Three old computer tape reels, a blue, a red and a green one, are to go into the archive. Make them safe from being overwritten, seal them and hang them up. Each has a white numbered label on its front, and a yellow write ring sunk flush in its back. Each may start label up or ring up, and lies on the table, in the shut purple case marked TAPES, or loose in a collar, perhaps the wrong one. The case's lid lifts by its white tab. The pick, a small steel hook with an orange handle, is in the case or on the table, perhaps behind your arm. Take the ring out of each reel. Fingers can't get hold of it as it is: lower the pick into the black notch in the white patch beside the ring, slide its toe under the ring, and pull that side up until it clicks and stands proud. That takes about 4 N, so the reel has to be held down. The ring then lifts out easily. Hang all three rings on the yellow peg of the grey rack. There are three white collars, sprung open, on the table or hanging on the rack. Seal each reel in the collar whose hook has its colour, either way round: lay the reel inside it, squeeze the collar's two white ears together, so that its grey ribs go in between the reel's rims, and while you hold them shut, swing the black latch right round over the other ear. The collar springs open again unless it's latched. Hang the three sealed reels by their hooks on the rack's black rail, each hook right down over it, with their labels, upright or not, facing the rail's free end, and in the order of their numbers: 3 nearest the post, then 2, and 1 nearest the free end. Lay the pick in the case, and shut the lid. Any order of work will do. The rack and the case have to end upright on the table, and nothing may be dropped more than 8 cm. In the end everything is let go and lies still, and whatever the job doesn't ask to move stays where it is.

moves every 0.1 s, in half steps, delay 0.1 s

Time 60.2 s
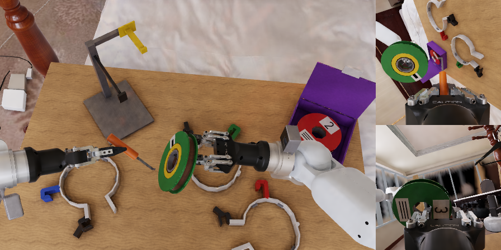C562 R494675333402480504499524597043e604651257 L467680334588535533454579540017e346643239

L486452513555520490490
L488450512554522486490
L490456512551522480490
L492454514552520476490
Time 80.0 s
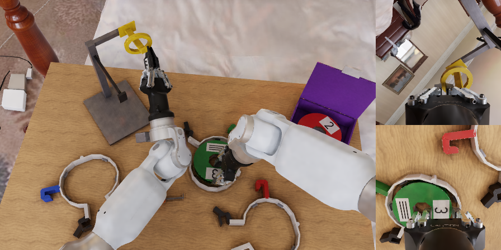C562 R520743340470595506486502401043e586623274 L475690413483464592433436463010e436715270

R497504496 L486504521
R497504496 L492500514
R498502498 L495506507
L496512503
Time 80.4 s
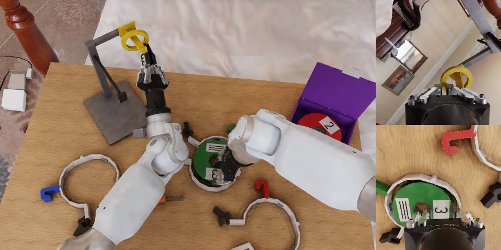C562 R520744339470595506486501401043e586623274 L473691416483464592433436463010e437714271

L494516503
L496518503
L496514503
L498506502
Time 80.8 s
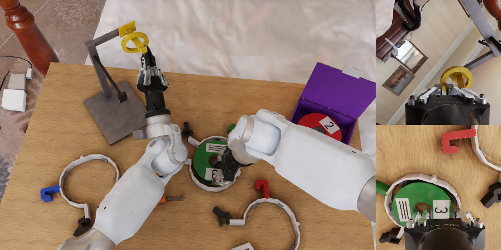C562 R519744339470595506486501401043e586623274 L473694416483464592433436463010e437714271

L498504502
L498504502
L498504502
L498504502
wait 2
